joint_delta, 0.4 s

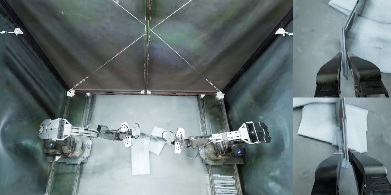R joints 1 -19 54 -36 29 40, 48 -162 91, 27 48 -83, 96 -22 18, 7. L joints 6 -1 39 34 21 -34, 86 71 79, 26 -53 -81, -96 -23 -16, 5. Camera -225 13 1247, 45 -1 -89, 1 -100 2

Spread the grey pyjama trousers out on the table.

R514516531341490510493 L409528526847576182495
